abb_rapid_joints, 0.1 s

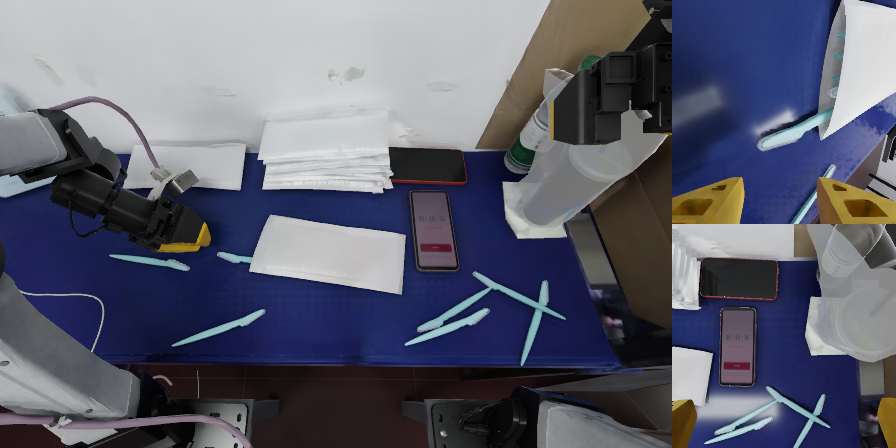R joints -12 78 98 -83 -6 -11, 283 -271 300, 47 1 -88, 2 -100 0, 94. L joints 22 113 70 -74 36 39, 270 234 47, -12 -67 -73, -10 -72 68, 36. Camera 52 -1 541, 45 1 -89, 0 -100 -1
T_ROB_R: MoveAbsJ [-11.6,77.8,97.9,-82.8,-5.6,-10.9], vmax, fine, tool0;
T_ROB_R: g_MoveTo 94.0;
T_ROB_L: MoveAbsJ [21.9,112.9,70.4,-73.8,35.9,38.9], vmax, fine, tool0;
T_ROB_L: g_MoveTo 35.6;

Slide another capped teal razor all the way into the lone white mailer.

T_ROB_L: MoveAbsJ [21.9,113.7,69.4,-72.5,36.6,39.5], vmax, fine, tool0;
T_ROB_L: g_MoveTo 35.9;
